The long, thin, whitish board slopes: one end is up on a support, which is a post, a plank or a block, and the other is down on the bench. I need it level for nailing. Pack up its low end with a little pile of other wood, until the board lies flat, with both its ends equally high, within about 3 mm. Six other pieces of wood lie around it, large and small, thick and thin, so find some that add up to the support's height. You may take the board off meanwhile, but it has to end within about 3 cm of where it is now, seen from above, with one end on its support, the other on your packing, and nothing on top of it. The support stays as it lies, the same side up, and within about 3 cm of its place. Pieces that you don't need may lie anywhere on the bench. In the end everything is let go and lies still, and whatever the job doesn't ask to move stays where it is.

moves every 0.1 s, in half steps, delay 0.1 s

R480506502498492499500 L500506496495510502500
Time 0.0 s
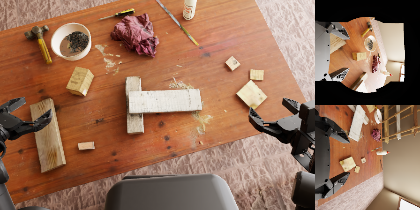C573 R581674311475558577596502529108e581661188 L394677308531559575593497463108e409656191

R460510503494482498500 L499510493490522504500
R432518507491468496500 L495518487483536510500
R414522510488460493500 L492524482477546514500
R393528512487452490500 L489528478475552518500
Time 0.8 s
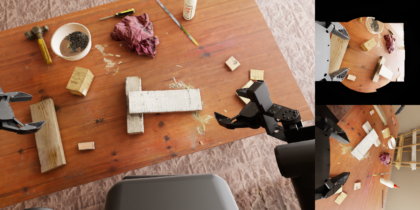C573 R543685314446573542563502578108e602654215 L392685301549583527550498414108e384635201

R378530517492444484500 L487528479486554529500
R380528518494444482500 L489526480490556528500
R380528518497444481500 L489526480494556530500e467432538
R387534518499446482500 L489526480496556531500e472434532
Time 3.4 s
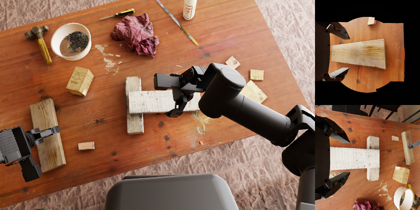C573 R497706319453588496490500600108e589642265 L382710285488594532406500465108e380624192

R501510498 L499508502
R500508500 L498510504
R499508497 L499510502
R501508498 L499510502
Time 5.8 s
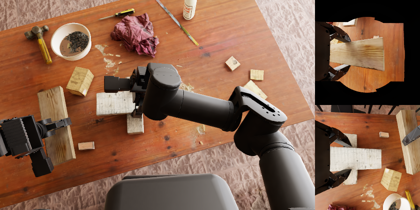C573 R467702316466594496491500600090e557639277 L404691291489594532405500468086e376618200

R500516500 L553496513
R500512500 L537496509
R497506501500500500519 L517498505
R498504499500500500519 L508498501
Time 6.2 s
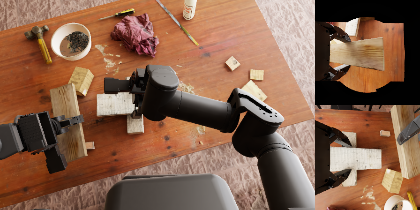C573 R467705316466594497491500600090e556639276 L413691293490594532405500470086e374615206

R498502499500500500517
R500502500500500500509
hold
hold
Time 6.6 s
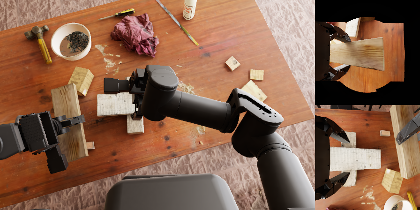C573 R467705316466594497491500600109e556639276 L413691293490594532405500470086e373613208

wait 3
R506480502 L519500506500502500490
R509458504 L541500510
R544454525503512499500 L571500516500506500490
R578460541502522496500 L581502518500508500490
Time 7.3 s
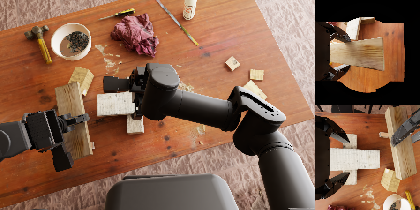C573 R470699317466594498494500600109e559638277 L422691296491594533404502471086e373604218

R558480528501516498500 L547502506498508504490
R567488536501518498500 L565510505498508506490
R600496546500526496500 L608510516498506499490
R631498561499534493489 L637506524499512497490
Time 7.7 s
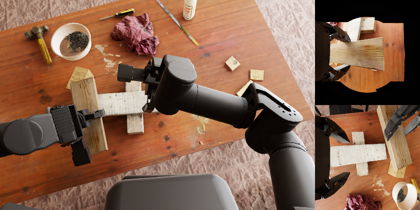C573 R487696325469595503510500600109e568636278 L437690301491594534403500474086e380583246

R626498556498534495489 L633510523498512499490
R624498556498534495483 L629508527498510499490
R624500556498532495488 L629506529498508499490
R626500556498532495486 L629504534500508500490
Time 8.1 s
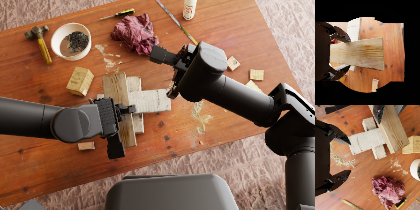C573 R512696337474596509532500595092e579635276 L463691306493594533402499480086e399582271

R629500555498534495490 L629504534503510499490
R629500555498534495487 L629504534501508498490
R628500557496534494490 L628504531501506498490
R628500557495534496487 L629502534501508498490
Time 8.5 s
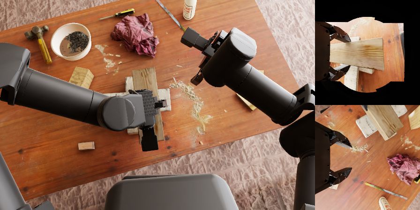C573 R538697348481597512554500584078e586632275 L490692312494594534401499486086e421586284

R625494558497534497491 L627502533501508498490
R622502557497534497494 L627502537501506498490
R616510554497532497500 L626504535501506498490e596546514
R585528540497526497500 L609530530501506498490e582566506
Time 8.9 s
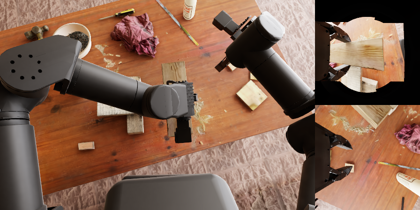C573 R560698359486598513570500571069e588629276 L512692318496594534400499491086e439591289

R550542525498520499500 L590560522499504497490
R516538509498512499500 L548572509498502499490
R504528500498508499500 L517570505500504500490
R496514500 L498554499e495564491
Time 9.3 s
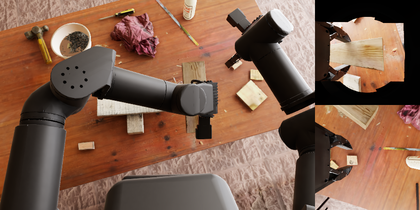C573 R570705363490598514579499562069e584629278 L527703322498594535400500495086e452603289

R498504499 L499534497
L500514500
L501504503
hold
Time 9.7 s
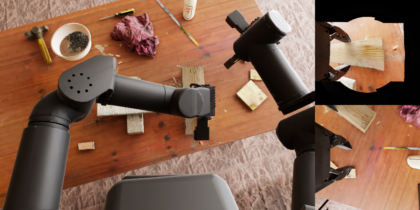C573 R570706363490599514579500561069e583629278 L527709322498594534400499495086e452610288

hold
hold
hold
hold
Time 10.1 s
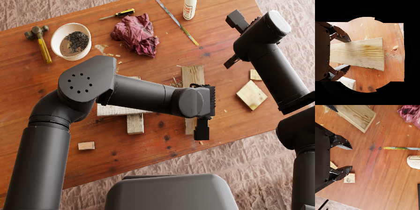C573 R570706363490598514579500561069e583629278 L527709322498594534400500495086e452610288

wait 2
R516500509501502503500 L499510502
R529498519505504504500 L498520504
R554496531507508505500 L495520502
R568498539508508508500 L496514498e490534492
R573496539510508506500 L498508499500500500519e489536491
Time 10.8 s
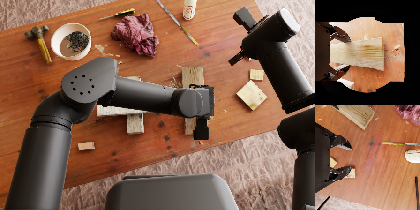C573 R578706369486597518581500559069e584628278 L527711323499594535400500496086e452613288

R567494536510508506500 L497508497498498499519
R548496526507506505500 L498502499499500502517
R534496518504506502500 L494504498499500502509
R513496510 L495504496e492520494
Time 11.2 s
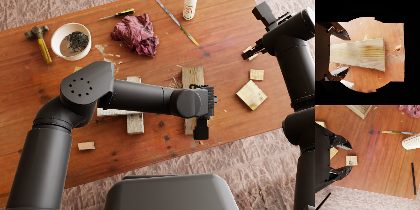C573 R589706374485596524584500555069e585625279 L528712323499594535400500496105e451616287

R500496504 L495504496e492520494
R497498503 L499506493
R497498503
R497498503
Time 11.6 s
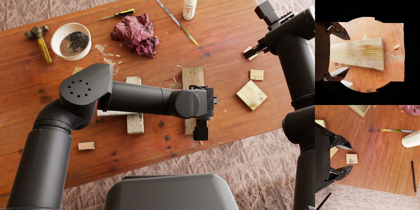C573 R589706375485596524584500555069e585624280 L527712322499594534400500496105e450618286

hold
hold
hold
hold
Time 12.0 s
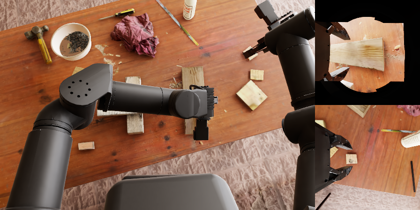C573 R589706375484596524584500555069e584624280 L527712322499594535400500496105e450618286

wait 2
R500508500
R500516500
R500516500
R500514500
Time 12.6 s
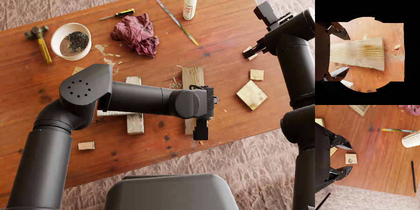C573 R589707375484596525584499555069e584624280 L527712322499594535400500496105e450618286

R500508500
R500508500
R500512500
R499512497
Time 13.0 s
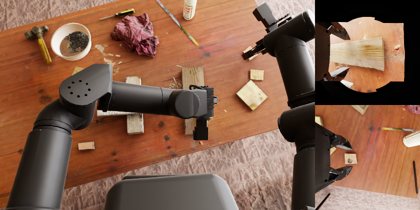C573 R589710375484596525584499555069e582624281 L527712322499594535400500496105e450618286

R499506497499500502460
R501506498499500502460
R501504498500500500460
R500500500500500500460
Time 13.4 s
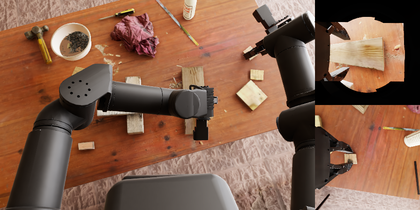C573 R589711375484596525584500555043e581624281 L527712322499594535400500496105e450618286

R501502498500500500460
R503502497498500499460
hold
hold
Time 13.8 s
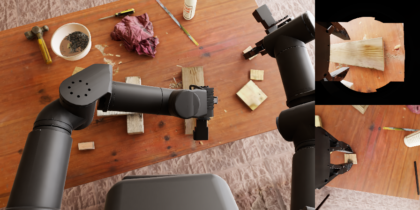C573 R589711375484596524584500555043e581624281 L527712322499594535400500496105e450618286

hold
hold
R498480499 L500482500498498499500
R498460499 L500462500
R489442489503486499490 L497452501496488498500
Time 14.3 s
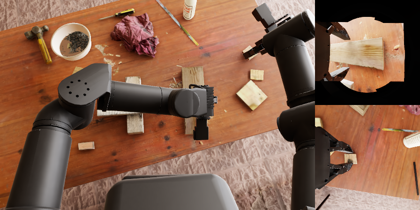C573 R588707375483596524583501555043e585624279 L527709322498594533400500494105e449618286

R478434476501474498490 L496454500492476499500
R447452446501464498490 L475454498484462496500e477510497
R419470423501458498490 L454452496481452494500e458514496
R404494406498454499490 L437468491479446489500
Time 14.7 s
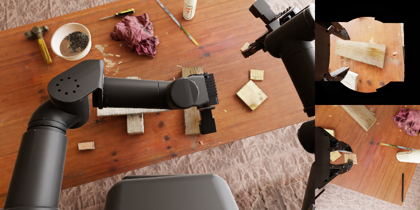C573 R577695366478595520568500574043e596627272 L520700322491597522405499468105e444617286

R402504408498454499490 L432478487477446486500
R402506408498456499490 L421490487477444486500
R402506408500456500490 L420496489481442483500
R404504408500456500490 L421500487482442482500
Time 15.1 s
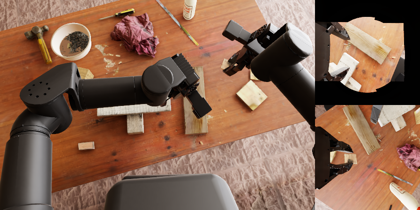C573 R558695350474596513544500590043e603629265 L506697320495600506423500436105e431620284

R404506406498456499490 L421500487482444480500e415508469
R405506411498456499490 L423500488488444478500e413506460
R406506414500456500490e492516494 L419498492491442479500
R425512430500464500490e489520495 L421502487490444476500
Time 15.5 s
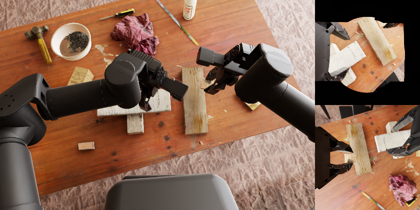C573 R536696329471596503510499600043e604632262 L486697318512599495462500407105e411624274

R434522440497472501490 L420502489493444475500
R466526467498482499490 L428506490497448477500
R485526485500488500490 L439510490498454480500
R501516498 L464516492497468486500
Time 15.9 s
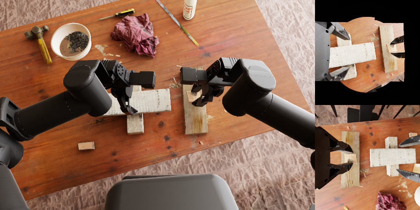C573 R527700322471596499494500600043e603634262 L471698316530596500500500400105e398629261

R503508499 L484518496499478491500
L500510496500490494500
L499504497
hold
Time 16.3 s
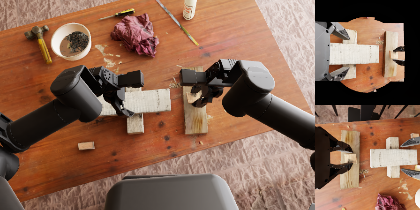C573 R527701321471596498494500600043e603634262 L469701316533594503509499400105e395632255

hold
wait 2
R500506500 L501508498
R500512500 L501514498
R500514500 L500516496
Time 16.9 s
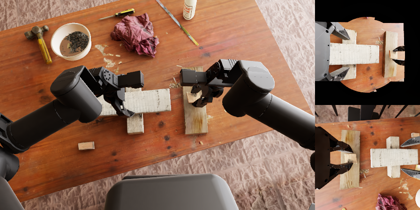C573 R527701322471596498494500600043e603635262 L469701316534594503509500400105e395633254

R498510499 L499514497
R498508499 L501512498
R497506501 L501512498
R498506499 L503512499
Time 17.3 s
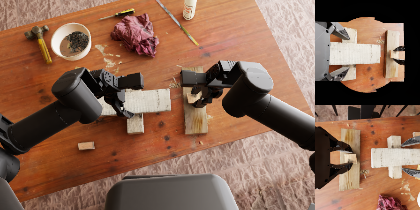C573 R527703322471596498494500600043e602635261 L469704316534594503509500400105e395633254

R498506499 L503510499
R498506499500500500521 L500506500501500498460
R498504499500500500521 L500502500501500498460
R498502499500498500518 L498500499500500500460
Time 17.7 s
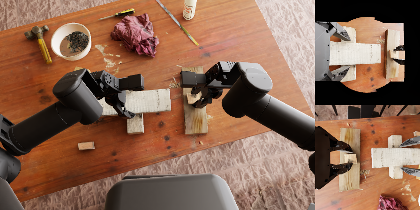C573 R527705322471596498494500600055e602636261 L469705315534594503509500400089e395634253

R498500499500498500508 L500500500500500500460
L500500500500500500460
L500500500500500500460
hold
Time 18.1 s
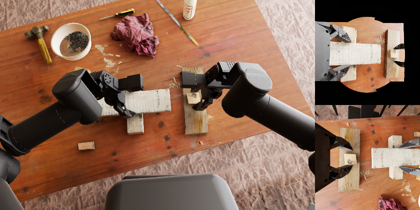C573 R527705321471596498493500600062e602635261 L469705315534594503509500400090e395634254

R499480502 L500480500
R499462502 L502462501
R507434505 L532444507
R519416506 L558438511
R559420514 L599458513
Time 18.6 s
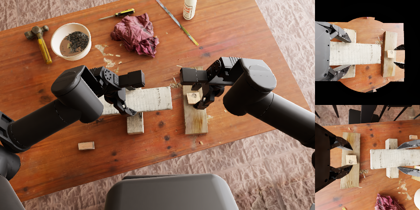C573 R528694321471596497493501600062e606631261 L474697315534594503510499401090e399633258

R593434515 L619480515
R617464516 L617504509
R617484516 L599516513
R604500510 L557534508
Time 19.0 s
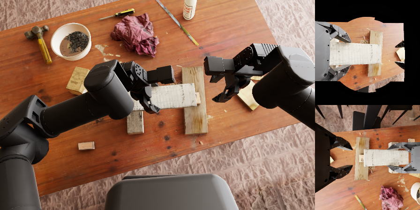C573 R548685323470595498492500600062e615623256 L497697318534594503509500400090e413637267

R587500510 L526542504
R557502504 L504538500
R540502503 L503526497e503504499
R519502501 L504514502e501498503
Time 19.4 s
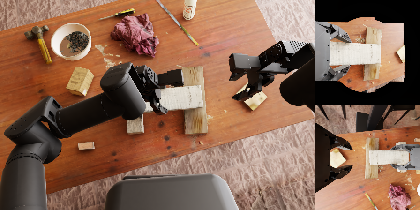C573 R560685325471596498493500600062e620619250 L500704318534594503509500400090e418640268

R510500502 L499508502
L500504504502500501520
L501502503500500500520
L502500501500500500517
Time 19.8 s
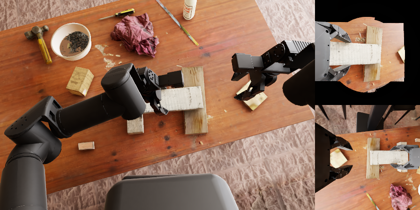C573 R561685325471596498493500600062e621619250 L500705318534594503509500400100e418640268

L502500501500500500509
hold
hold
hold
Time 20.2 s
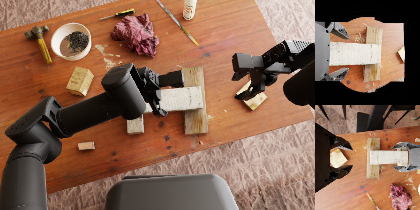C573 R562685325471596498493500600062e621619250 L500705318534594503510500400109e418639269

hold
L500480500
L500458500
L496426500
L486408503
L482404506
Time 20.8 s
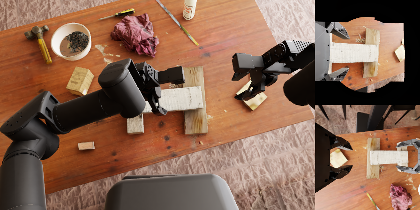C573 R562685325471596498493500600062e621619250 L499693318534594502510499400109e416634271

L481412503
L486436503
L490456502
L494480500
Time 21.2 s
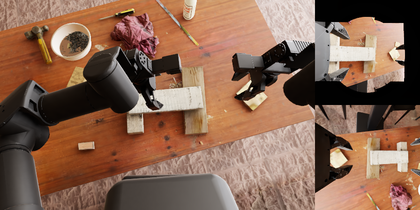C573 R562685325471596498493500600062e621619250 L496679318534594503510500400109e414627274

L497492501
hold
hold
hold
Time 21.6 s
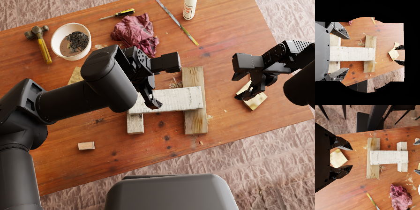C573 R562685325471596498493500600062e621619250 L496679318534594503510500400109e413626275

hold
hold
hold
hold
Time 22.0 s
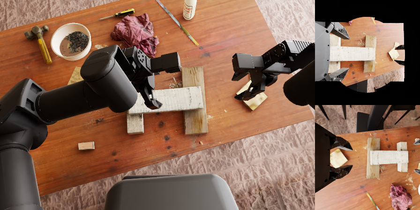C573 R562685325471596498493500600062e621619250 L496678318534594503509500400109e413626275

hold
hold
hold
hold
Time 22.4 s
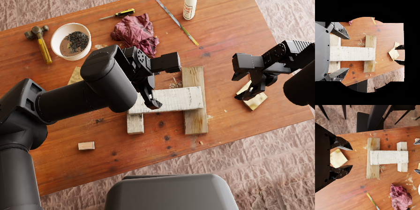C573 R562685325471596498493500600062e621619250 L496678318534594503509500400109e413626275

hold
hold
hold
hold
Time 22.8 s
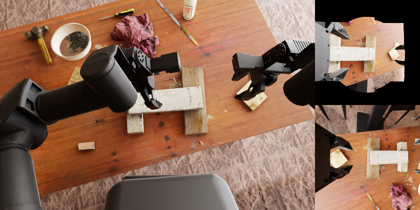C573 R562685325471596498493500600062e621619250 L496678318534594503509500400109e413626275

done
